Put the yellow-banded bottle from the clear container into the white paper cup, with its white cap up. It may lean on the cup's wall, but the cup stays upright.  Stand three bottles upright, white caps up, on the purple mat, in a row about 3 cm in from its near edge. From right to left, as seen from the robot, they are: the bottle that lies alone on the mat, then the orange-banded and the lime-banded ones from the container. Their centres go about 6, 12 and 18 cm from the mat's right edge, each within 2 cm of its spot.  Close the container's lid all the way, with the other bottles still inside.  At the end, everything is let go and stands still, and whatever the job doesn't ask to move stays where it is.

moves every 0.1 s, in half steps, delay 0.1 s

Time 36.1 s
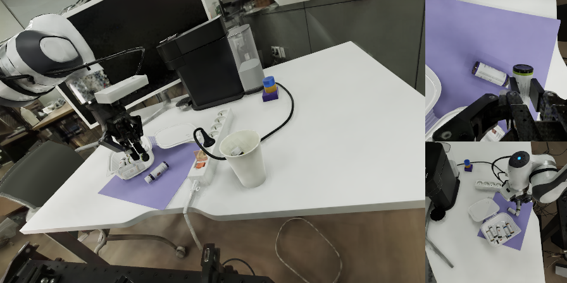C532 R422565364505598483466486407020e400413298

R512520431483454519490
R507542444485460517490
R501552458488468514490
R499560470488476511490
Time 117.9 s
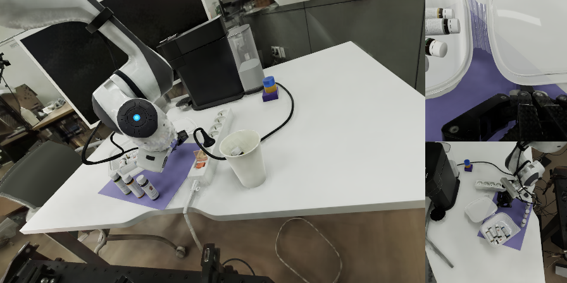C532 R431585397474564573594500533001e416434324

R496436496514498506499
R486424488507498504499
R478418480501496504499
R467416474487494504499
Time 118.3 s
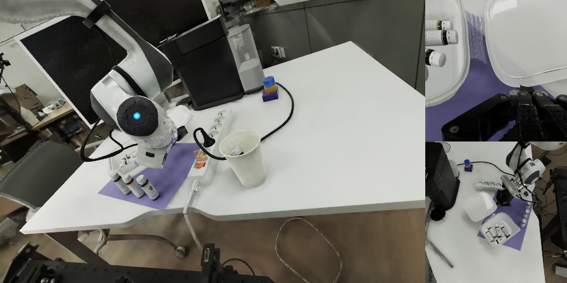C532 R432581399474561575595500532001e416432322

R458418468476492504499
R447422465465490503499
R440428463457486505499
R436434459452486504499
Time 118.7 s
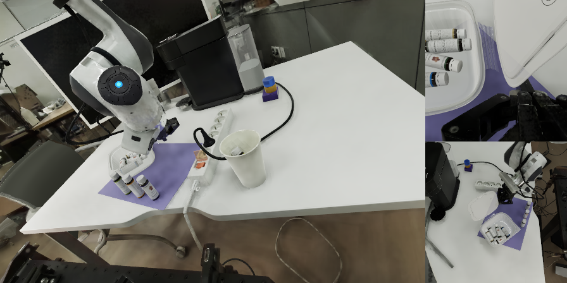C532 R428573396471569566594506534001e411425315

R436442456449486504499
R432450452449490502499
R426458446450492500499
R421466448462494498499
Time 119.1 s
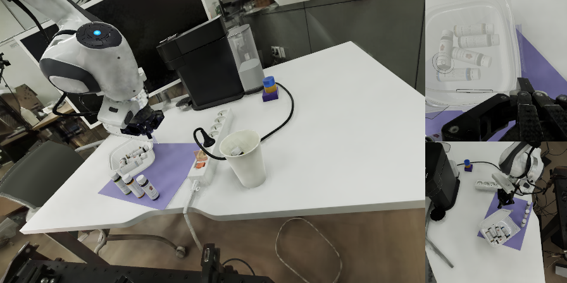C532 R420566393467583544591517537001e405419309

R422474453472496496499
R430480456482496498499
R447484459486496500499
R460486464492496500499
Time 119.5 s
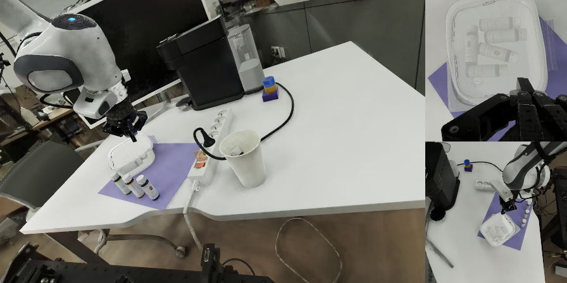C532 R409563390468589531591521536001e400416305

R467486468494496500499
R470488471494496500499
R471488472494496500499
R472488474
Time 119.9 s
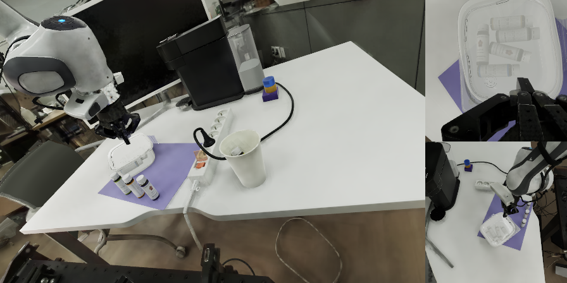C532 R404562389468590529591521535001e398416303

R474488475
R475488474
R478488474
R482488476
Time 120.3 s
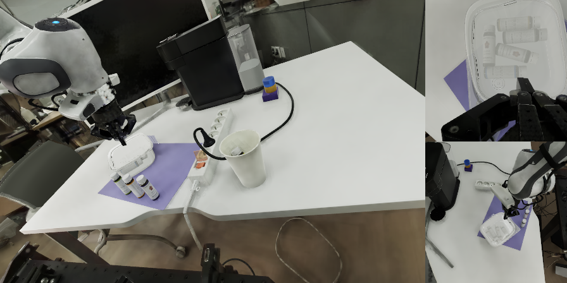C532 R401562389468590528591521535001e397415303

R488488476
R491490476
R494490476
R492490477
R493490479
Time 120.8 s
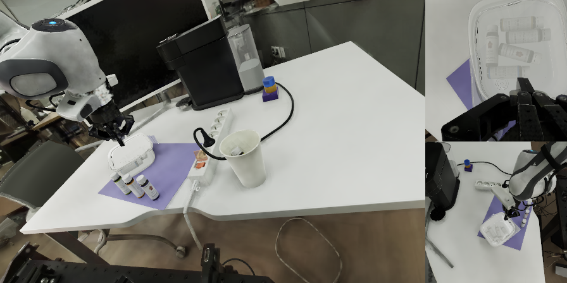C532 R400562388468590528591521535001e396415302

R493490481
R495492486
R495494491
R496498496
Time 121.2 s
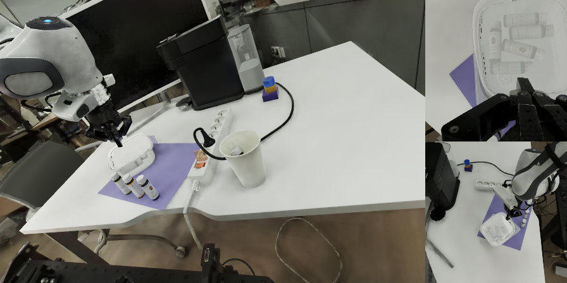C532 R400561386468591527591521536001e396414300

hold
hold
R500502503
R500502503
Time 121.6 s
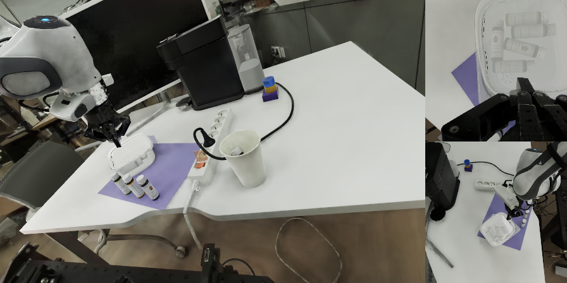C532 R399560385468591527591521537001e396413299

R501502504
R503502503
R504502504
R504502504
R504502504
R504502504
R504502504
R503502503
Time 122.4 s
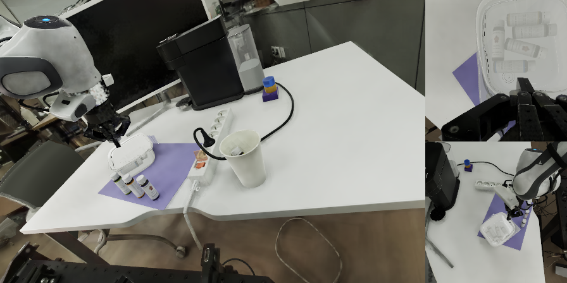C532 R399560385467591527590522537001e396413299

R501504501
R501504501
R499504501
R474514502
R449522504
R426532507
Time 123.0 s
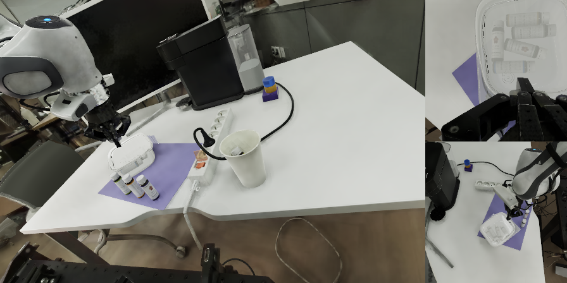C532 R398561385467590527590522537001e396414300

R413538511
R432544510
R456548509502500493499
R484552507502502493499
